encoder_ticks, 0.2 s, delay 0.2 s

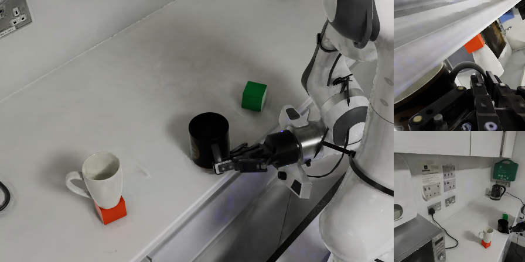R joints -11 8 -35 -163 75 86 -140, 326 21 51, 50 87 -7, -74 46 50, 10. Camera -89 538 839, 47 -51 -72, -73 -68 0
1927,2134,1645,192,2900,3030,453,10

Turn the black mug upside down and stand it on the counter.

1927,2149,1649,198,2906,3020,437,0
